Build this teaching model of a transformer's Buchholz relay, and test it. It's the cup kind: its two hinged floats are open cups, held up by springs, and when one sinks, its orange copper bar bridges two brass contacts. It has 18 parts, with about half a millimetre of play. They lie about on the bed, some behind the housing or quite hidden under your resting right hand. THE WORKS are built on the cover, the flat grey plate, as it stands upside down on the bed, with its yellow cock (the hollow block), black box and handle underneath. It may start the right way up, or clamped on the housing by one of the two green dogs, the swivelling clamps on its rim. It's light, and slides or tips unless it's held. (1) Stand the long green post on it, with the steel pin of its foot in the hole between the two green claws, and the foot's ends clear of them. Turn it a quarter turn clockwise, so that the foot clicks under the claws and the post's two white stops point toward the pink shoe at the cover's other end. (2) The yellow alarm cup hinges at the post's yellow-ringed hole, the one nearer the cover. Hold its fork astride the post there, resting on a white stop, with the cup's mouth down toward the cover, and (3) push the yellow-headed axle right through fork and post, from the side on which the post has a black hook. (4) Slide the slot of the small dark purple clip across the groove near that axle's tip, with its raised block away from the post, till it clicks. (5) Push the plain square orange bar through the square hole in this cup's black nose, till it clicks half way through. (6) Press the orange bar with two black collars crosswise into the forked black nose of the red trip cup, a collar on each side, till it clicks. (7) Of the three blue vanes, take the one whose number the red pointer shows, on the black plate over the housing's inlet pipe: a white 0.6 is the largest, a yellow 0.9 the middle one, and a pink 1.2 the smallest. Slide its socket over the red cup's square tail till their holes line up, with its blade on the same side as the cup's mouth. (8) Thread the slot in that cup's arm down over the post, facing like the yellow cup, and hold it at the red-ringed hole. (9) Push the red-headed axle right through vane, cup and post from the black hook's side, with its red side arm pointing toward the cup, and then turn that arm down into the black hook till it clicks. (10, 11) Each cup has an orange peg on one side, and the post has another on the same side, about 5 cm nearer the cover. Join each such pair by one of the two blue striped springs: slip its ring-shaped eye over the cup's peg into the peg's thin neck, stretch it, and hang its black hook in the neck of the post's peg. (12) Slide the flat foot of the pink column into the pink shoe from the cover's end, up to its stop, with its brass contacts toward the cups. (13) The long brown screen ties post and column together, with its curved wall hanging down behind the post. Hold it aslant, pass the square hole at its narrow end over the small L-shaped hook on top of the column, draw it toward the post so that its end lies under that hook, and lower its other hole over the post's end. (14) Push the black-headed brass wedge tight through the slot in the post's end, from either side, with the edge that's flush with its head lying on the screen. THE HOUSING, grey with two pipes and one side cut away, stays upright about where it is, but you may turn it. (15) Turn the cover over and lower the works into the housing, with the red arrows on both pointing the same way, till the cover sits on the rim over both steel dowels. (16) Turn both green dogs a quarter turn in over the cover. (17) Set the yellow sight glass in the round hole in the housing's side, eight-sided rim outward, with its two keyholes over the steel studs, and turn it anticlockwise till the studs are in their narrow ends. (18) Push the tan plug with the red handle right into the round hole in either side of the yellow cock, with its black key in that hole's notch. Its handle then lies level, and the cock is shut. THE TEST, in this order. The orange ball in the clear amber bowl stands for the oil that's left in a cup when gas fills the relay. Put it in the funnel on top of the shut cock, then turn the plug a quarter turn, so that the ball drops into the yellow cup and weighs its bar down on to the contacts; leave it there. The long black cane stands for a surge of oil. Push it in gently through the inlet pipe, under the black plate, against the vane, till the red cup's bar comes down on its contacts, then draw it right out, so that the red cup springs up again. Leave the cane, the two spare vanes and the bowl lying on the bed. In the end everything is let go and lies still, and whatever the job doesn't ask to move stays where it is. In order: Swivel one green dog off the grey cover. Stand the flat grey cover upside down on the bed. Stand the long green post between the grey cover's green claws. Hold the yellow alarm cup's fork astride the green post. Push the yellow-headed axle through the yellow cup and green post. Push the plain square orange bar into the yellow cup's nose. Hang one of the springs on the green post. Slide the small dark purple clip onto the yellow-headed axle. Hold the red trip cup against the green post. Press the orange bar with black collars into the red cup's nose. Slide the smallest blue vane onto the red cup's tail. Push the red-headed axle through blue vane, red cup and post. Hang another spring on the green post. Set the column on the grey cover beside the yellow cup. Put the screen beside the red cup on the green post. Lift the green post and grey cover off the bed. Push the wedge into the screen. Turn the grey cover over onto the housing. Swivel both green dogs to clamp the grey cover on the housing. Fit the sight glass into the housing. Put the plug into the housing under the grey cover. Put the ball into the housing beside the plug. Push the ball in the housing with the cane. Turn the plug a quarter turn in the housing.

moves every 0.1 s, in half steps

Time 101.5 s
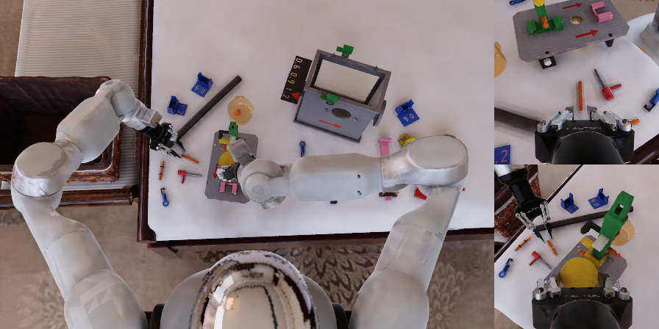C572 R492792346473587542585501553064e600701311 L455822361546587481458503409024e401706306

L498510500500498502476
L494506501500498502476
L492504502500498502485
L492502502500500502494
L492502502500500502494
L492502502500500502494e495508495
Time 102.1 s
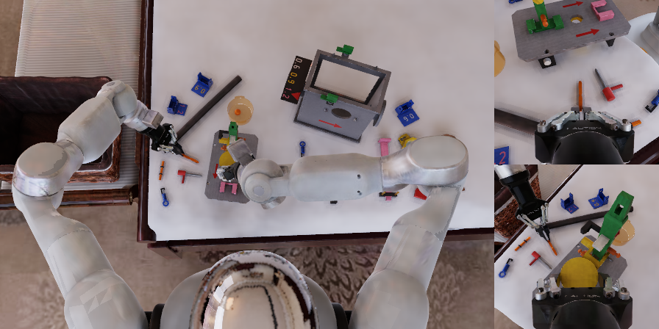C572 R492792346473587542585501553064e600701311 L455822361546587481458503409006e402707306

L492502502e495508493
L494504501
L492502502
L492502502
L492502502
L492502502
L492502502
L492502502
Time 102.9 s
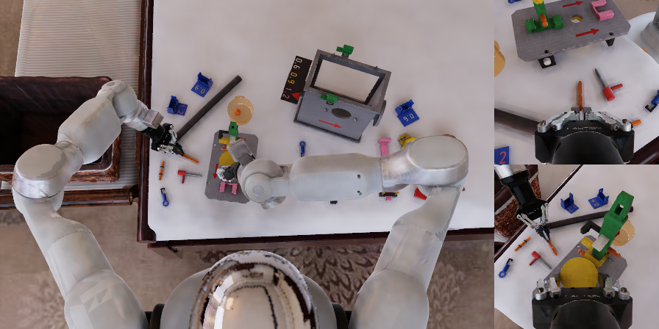C572 R492792346473587542585501553064e600701311 L455822361546587481458502409006e401708305

L494502501
L496502501
L496502501
L496502501
L496502501
L496502501
L496502501
L496502501
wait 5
L500472498
L500440498
L509432496511498494494
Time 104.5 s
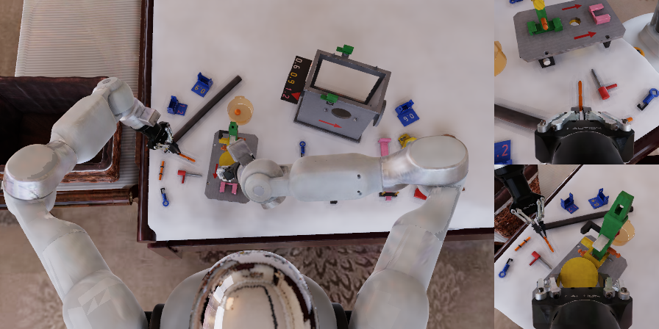C572 R492792346473587542585501553064e600701311 L453817361545588483459503409006e397704303

L521444492522498489494
L524462475528498488494
L531468473532498488494
L532470467534498487494
L532472465534498487494e441496418
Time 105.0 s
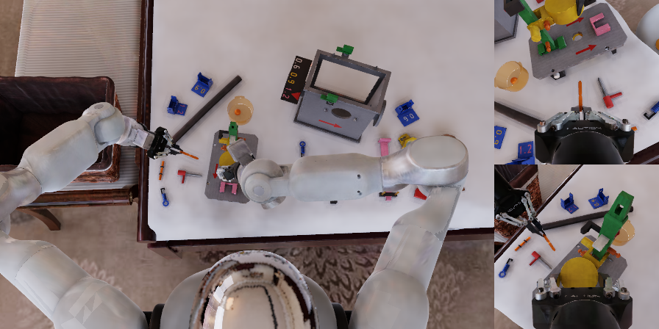C572 R492792346473587542585501553064e600701311 L456810358551585511465533412006e381698287

L531474463532498486494e449502418
L531474463532496486494
L530474466534496485494
L531476463532498486494
L528480464530496488494
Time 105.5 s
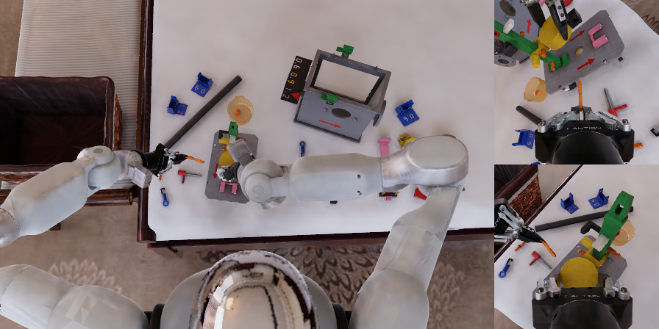C572 R492792346473587542585501553064e600701311 L461805353558571539473562427006e371697270

L528478464532496488494
L527478462532496488494
L525482462530496488494
L526482464530496488494
L524484467532496488494
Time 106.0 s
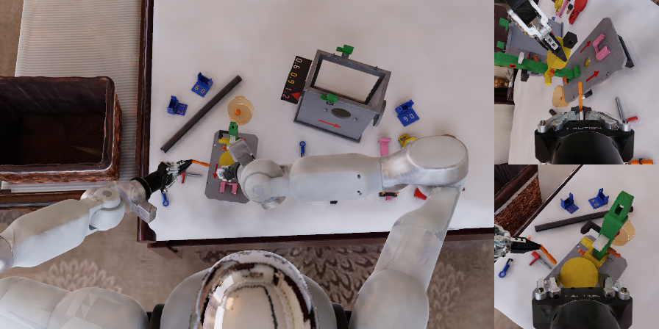C572 R492792346473587542585501553064e600701311 L465799347562549562483585450006e369699261

L524484465530496488494
L524486465530496488494
L526484466532496486494e507542496
L524490467530496488494e512548498
L519490472530494488494
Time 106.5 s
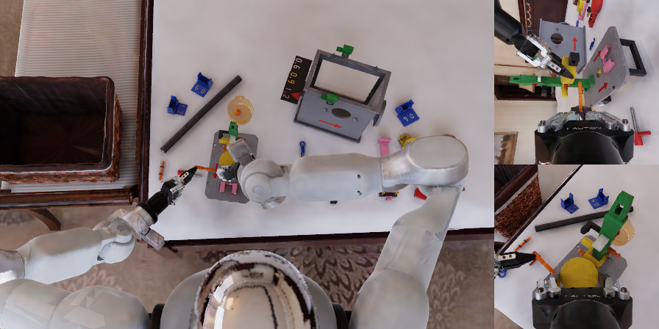C572 R492792346473587542585501553064e600701311 L470794341562520576494598479006e371707260

L521486473530494488494
L521488473531496490494
L521488473533496489494
L513496483519496492494
L507506493
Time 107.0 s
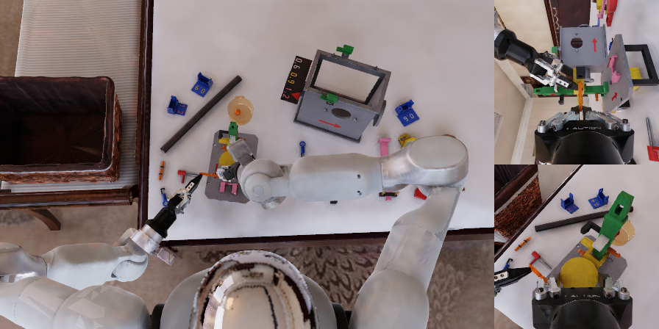C572 R492792346473587542585501553064e600701311 L474791336560497580501600503006e375719263

hold
L503498505
L503496504
L503496504
L503496504
L503496504
L503496504
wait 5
L506502499
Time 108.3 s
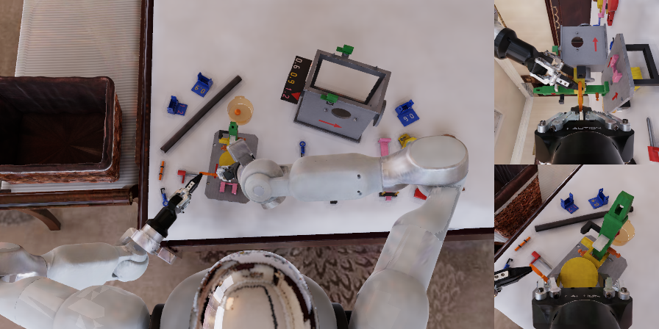C572 R492792346473587542585501553064e600701311 L474791336560497580502600503006e375719263

L509502496498502500494
L511504494
L509502494
L507502496
L503502495
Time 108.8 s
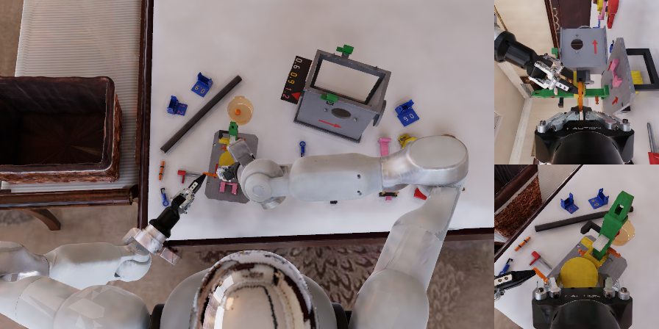C572 R492792346473587542585501553064e600701311 L476791336560497580502600502006e376720263

L499502496
L499502496
L499502496
L499502496
L499504496
L499504496
L498502498
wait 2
L500502498502502498494
L500504498
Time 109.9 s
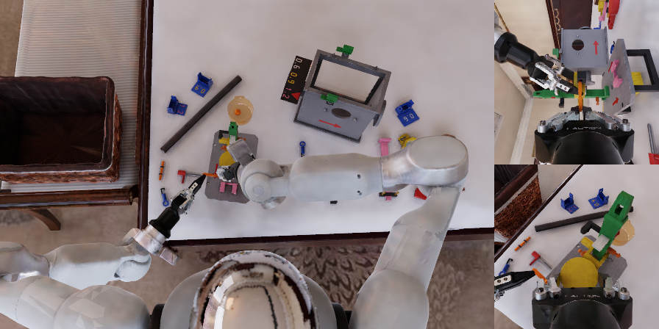C572 R492792346473587542585501553064e600701311 L476791335561496579503600502006e376720263

L502506498
L504502497
L505500497
L509500496
L511502496
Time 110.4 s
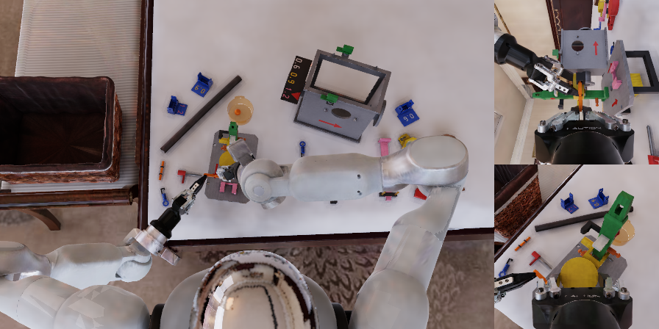C572 R492792346473587542585501553064e600701311 L477791335561496579503600502006e376721264

L513502495
L514502497
L516500497
L516500497
L515500495
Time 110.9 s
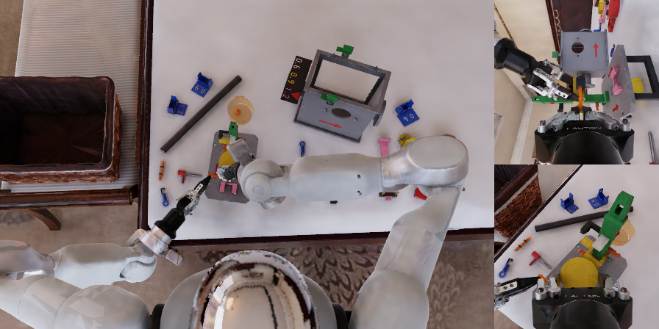C572 R492792346473587542585501552064e600701311 L480791335561496579503600502006e377722264

L515502495
L518502497e502512489
L518502497e502512489
L513502495
L513502495
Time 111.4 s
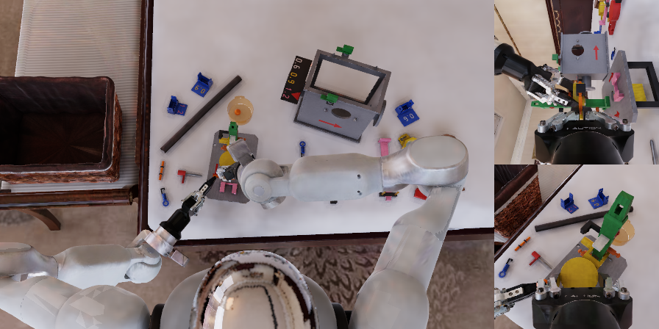C572 R492792346473587542585501552064e600701311 L484791334561496579503600503006e378724263

L516502497
L518502497
L515502495
L509502496
L504502497
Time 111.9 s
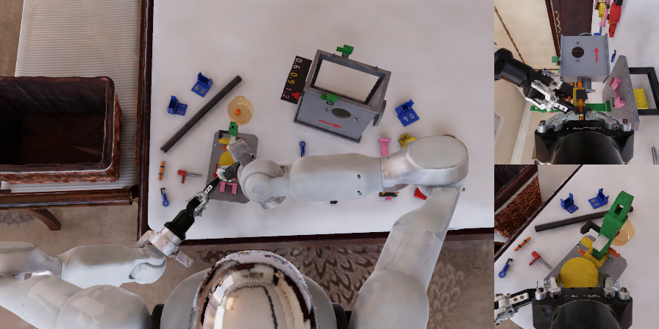C572 R492792346473587542585501552064e600701311 L486791334561496579503600503006e379726264

hold
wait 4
L502500500500500500514
L502500500500500500510
L500500500500500500508
hold
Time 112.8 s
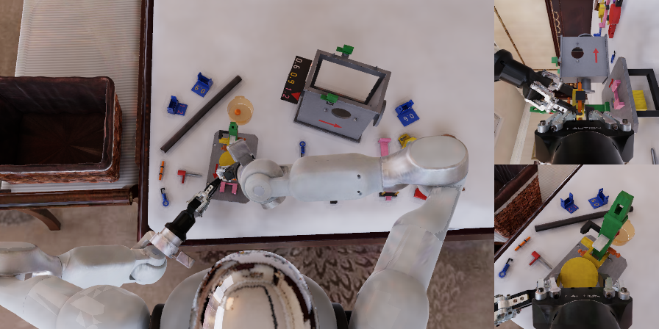C572 R492792346473587542585501552064e600701311 L487792333561496579503600502016e379726264

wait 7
L482500481
L466500460
L460510455496502509500
L464512464491504516500
L464510485489504525500
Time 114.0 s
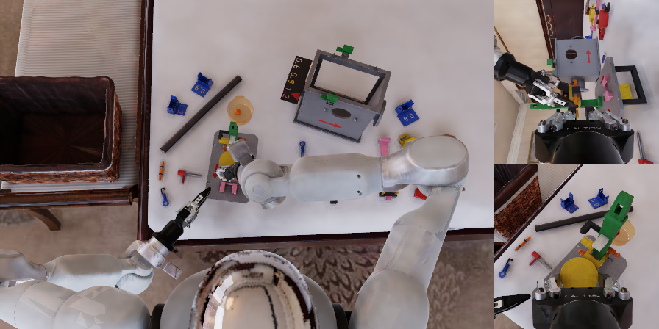C572 R492792346473587542585501552064e600701311 L479794326563505578495600499016e374718259

L467512496488504531500e468438470
L470508502488504533510e471438467
L470508504486504533510
L472506503486506533508
L472504503486506531500
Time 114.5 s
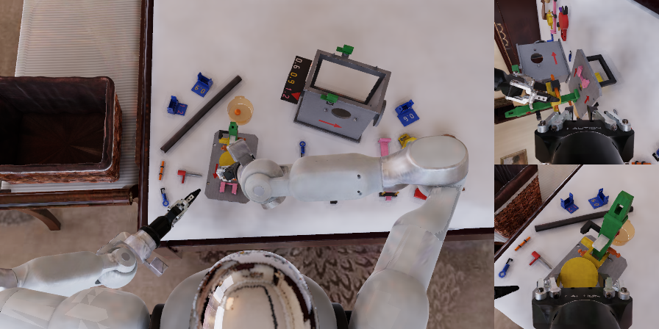C572 R492792346473587542585501552064e600701311 L470798325560534572464592487025e368704253

L472506502486504531500
L472506503488506533500
L474506503488506533500
L473506505488506533500
L474504505488506533500
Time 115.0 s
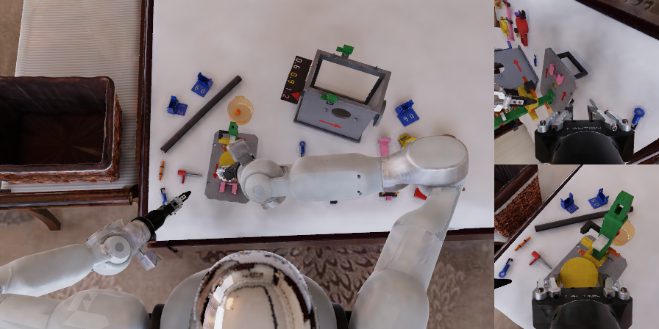C572 R492792346473587542585501552064e600701311 L461802325548561563436574478026e366695249

L473506505488506533500
L474506505488506531500
L474506505486506533500
L475506507486506533500
L479504508488506531500
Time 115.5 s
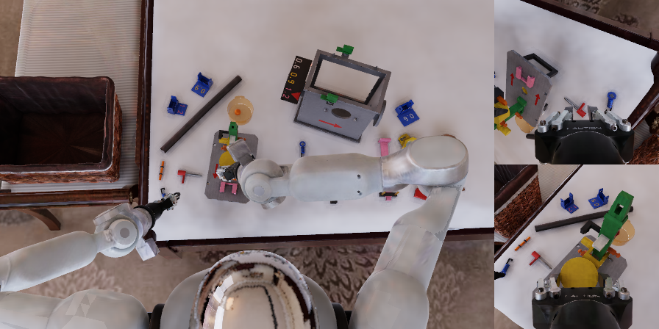C572 R492792346473587542585501552064e600701311 L452806324528581551416547472026e366695251

L477508507488506533500
L479508506488508533500e511532533
L483506505489508529500e512534532
L484508503491504524500
L486510503492504520500
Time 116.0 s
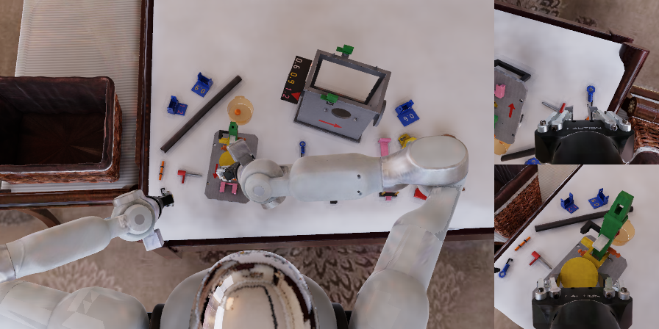C572 R492792346473587542585501552064e600701311 L445808325507591541406519473026e369701259

L495504505496504511500
L493502504496502509500
L488504502494502513500
L491506504494502513500
L491506504494504513500
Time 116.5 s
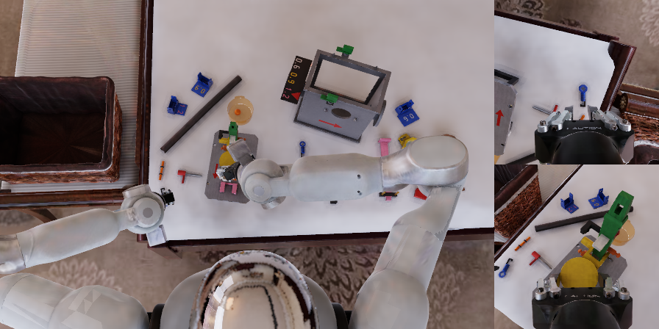C572 R492792346473587542585501552064e600701311 L442809325497593537404507474026e371703265

L490506502494504513500
L496502503497502507500
hold
hold
hold
L500522500
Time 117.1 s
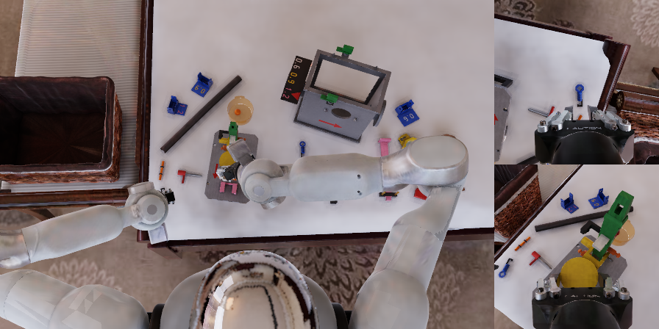C572 R492792346473587542585501552064e600701311 L441810326494593535403503475026e372705267

L500540502
L497538496498498498500
L498532498
L496530501
L498530500
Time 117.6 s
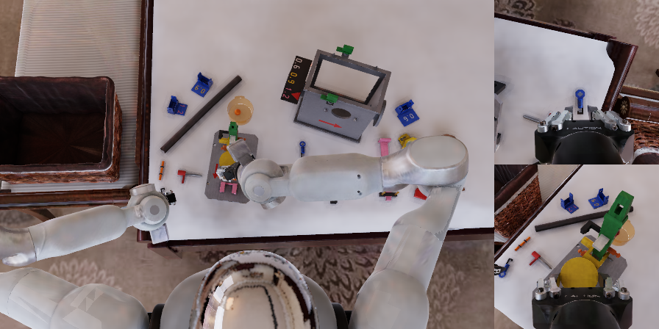C572 R492792346473587542585501552064e600701311 L441818326495594535403504475026e373708269

L498518500
L500514500
L500514502
L500516502
L499514504
